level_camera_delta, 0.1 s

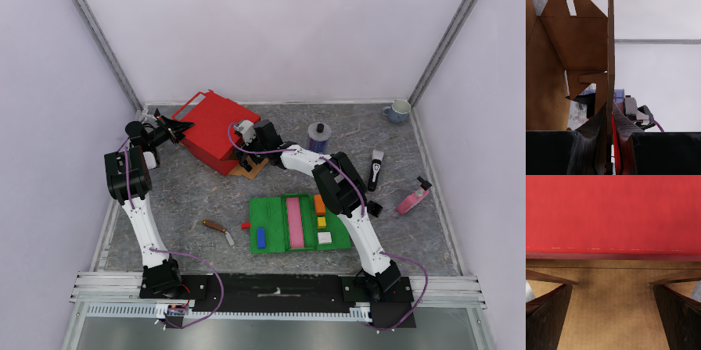R -90 944 626, -65 60 48, 60 1 80, 86. L -294 846 701, 74 0 67, 0 -100 0, 2. Camera 970, -3 87 50, 100 4 0

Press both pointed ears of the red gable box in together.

R510479491500500501500 L500500500500500500498
